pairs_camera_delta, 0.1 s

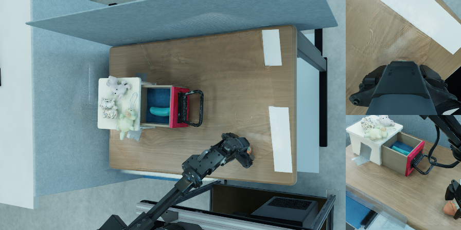R 177 86 916, 50 0 86, 55 77 -32, 51. Camera 913, -50 0 -87

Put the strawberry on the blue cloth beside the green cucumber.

position x=+2 y=+0 z=+11 rotation rx=-0.4 ry=-0.3 rz=+0.1 grip=+1
